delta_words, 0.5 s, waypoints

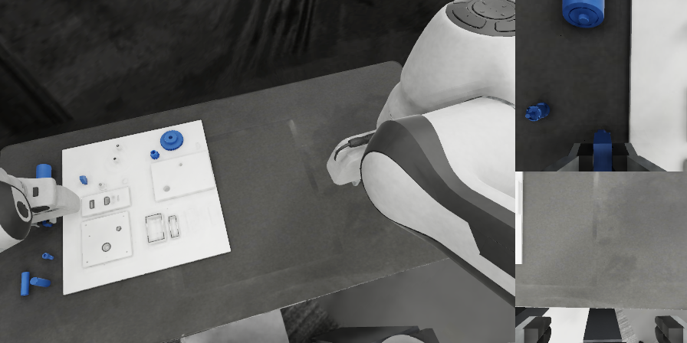R 198 474 228, 2 100 -3, 96 -1 29, 77. L -507 753 231, -2 100 -1, 96 2 27, 11. Camera 790, -1 90 43, 100 1 0

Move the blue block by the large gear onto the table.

R open 1 L left 2 down 2 away 1 cw 1 tipright 1 close 5
